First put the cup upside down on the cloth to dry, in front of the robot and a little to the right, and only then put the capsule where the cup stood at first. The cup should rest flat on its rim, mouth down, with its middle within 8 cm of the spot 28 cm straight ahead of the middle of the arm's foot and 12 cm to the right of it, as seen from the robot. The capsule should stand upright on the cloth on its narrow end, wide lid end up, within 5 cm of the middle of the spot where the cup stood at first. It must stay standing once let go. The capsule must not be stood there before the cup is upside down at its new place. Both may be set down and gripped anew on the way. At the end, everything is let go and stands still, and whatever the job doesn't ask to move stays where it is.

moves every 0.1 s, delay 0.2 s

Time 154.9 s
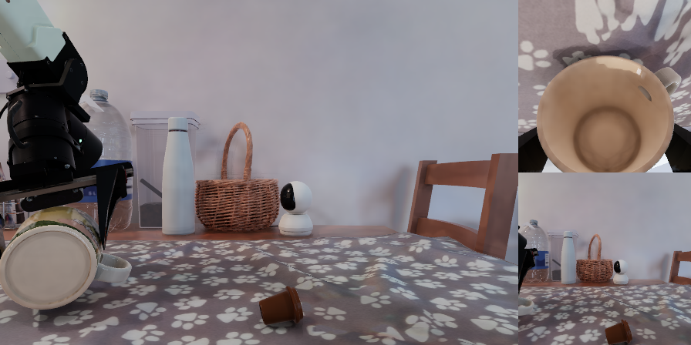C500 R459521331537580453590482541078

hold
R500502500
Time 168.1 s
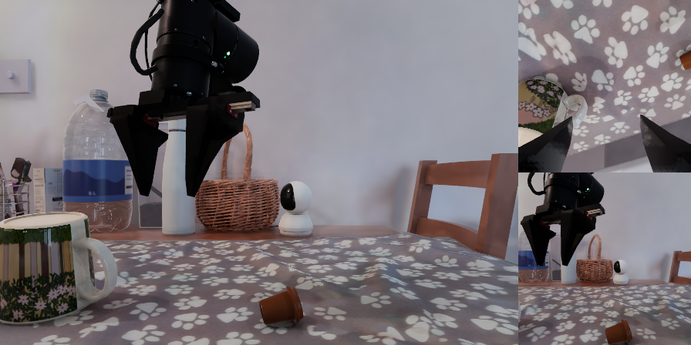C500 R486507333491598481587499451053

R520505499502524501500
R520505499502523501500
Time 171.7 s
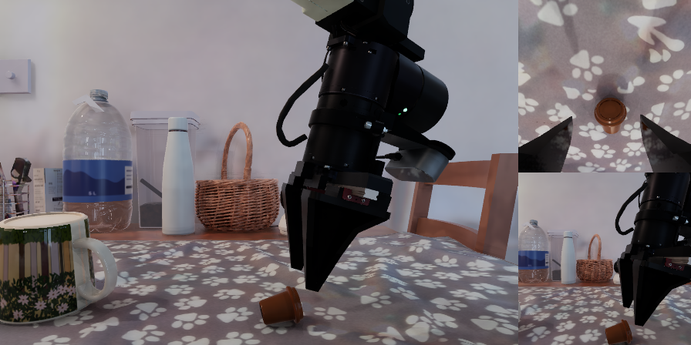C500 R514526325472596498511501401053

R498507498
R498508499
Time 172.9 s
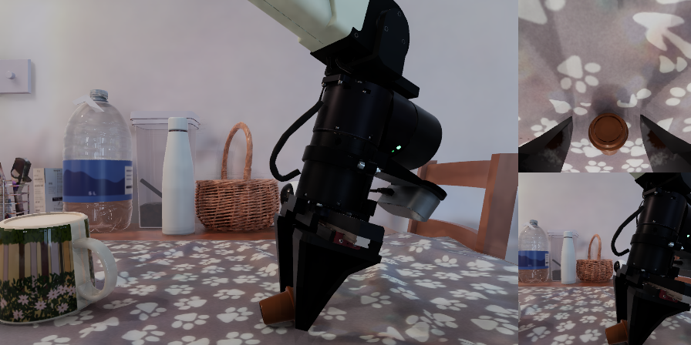C500 R512532325470595497512500401053

hold
hold
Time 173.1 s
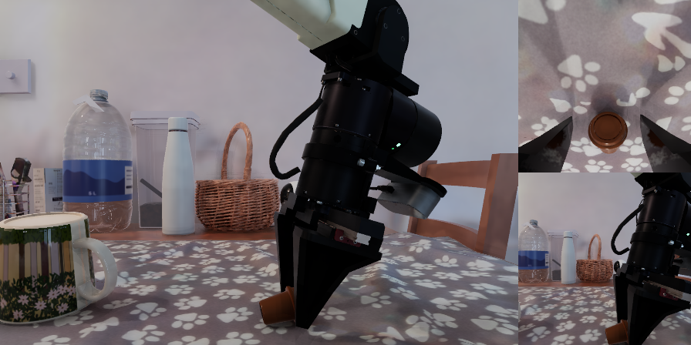C500 R512532325471596496513500401053

hold
R500500500500500500467
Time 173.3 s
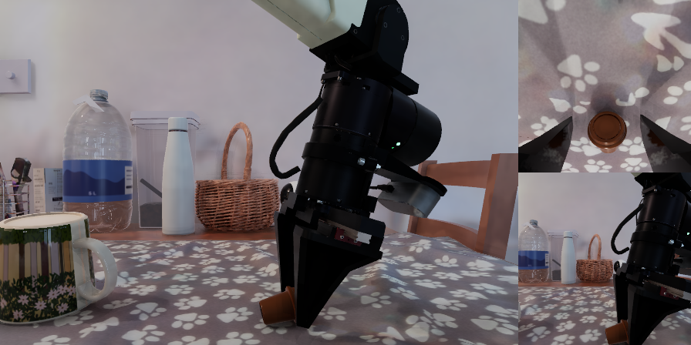C500 R512532324471596496513500401053

R500500500500500500468
R500500500500500500480
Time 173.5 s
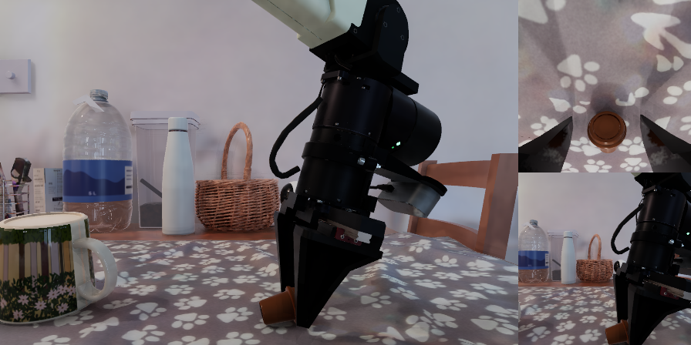C500 R512531324471596496513500401047

R500500500500500500491
R500500500500500500491
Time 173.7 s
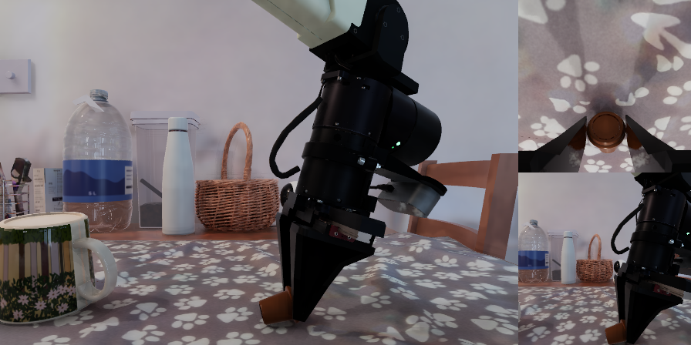C500 R512531324471596496513500401030

R500500500500500500491
R498488507500500497490
R495476513501499495490
R490473524503499490490
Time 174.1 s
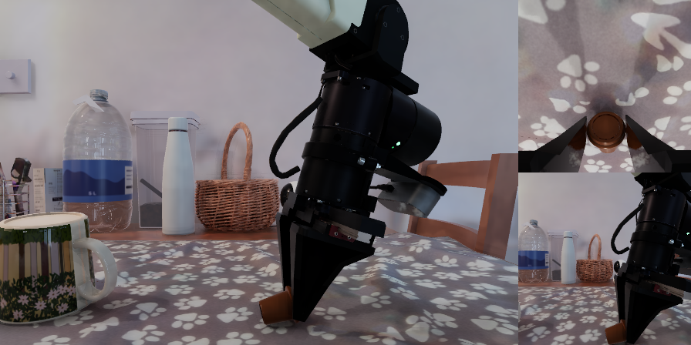C500 R512531325471596496513500401030

R487479529503499487490
R491488526503500488490
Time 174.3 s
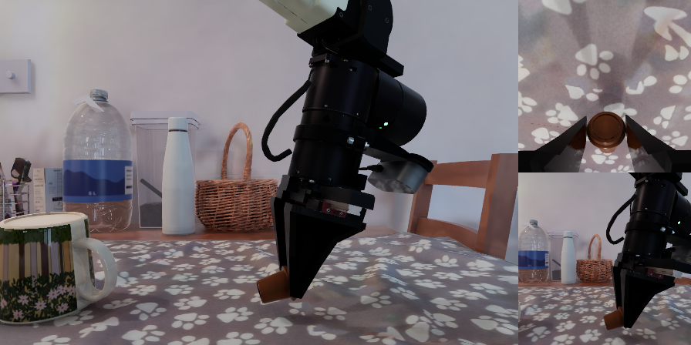C500 R511525329477597497515501401030

R492492528504500487490
R492492530504500484490
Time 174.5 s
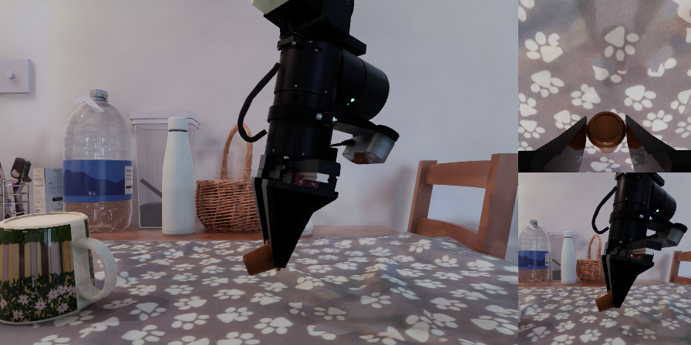C500 R508522335486599499518502402030

R495494525503500487490
R494495527504500486490
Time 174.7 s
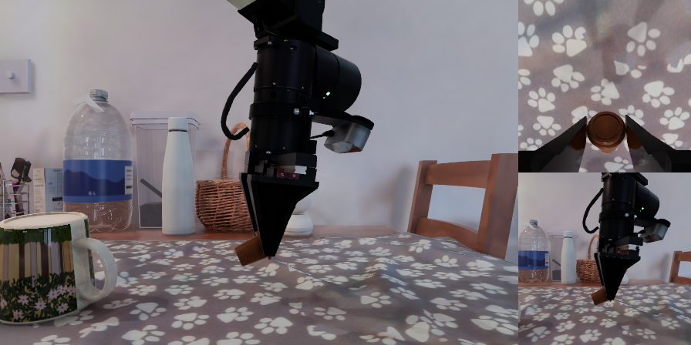C500 R506521338492600500518502402030

R494497526504501484490
R492496532505500481490
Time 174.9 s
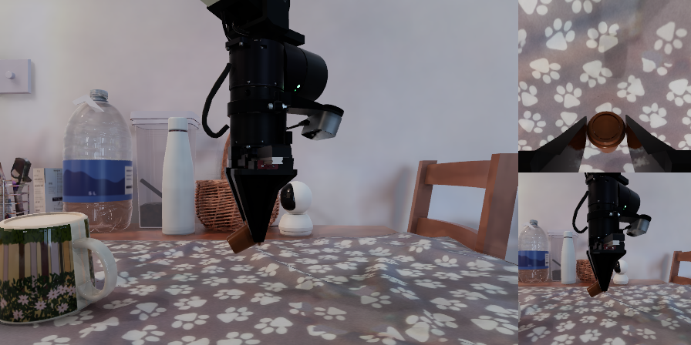C500 R504520343500600502520502402030

R493496535507499480490
R496498530506499480490
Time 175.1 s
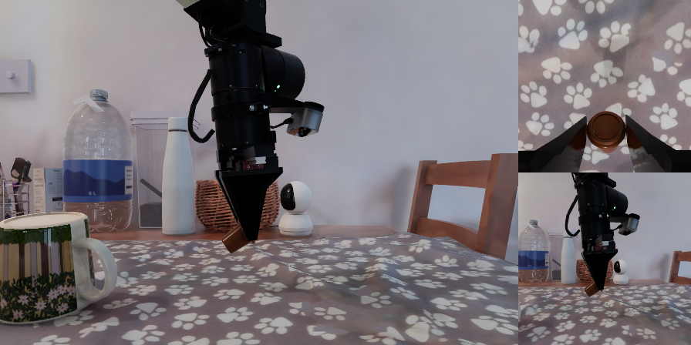C500 R501519350513599505522502402030

R497497529507500479490
R497498527507500479490
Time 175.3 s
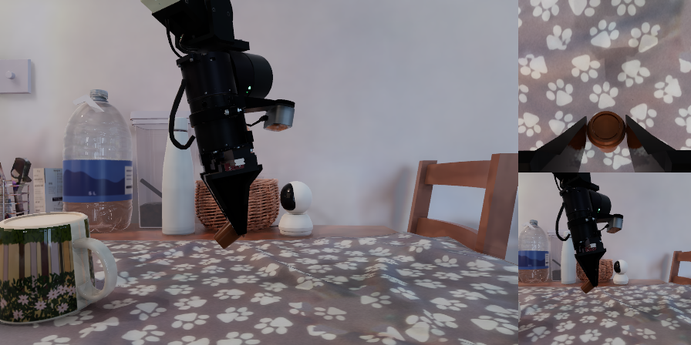C500 R500519354521597507524502403030

R497498527507499479490
R499498525507499479490
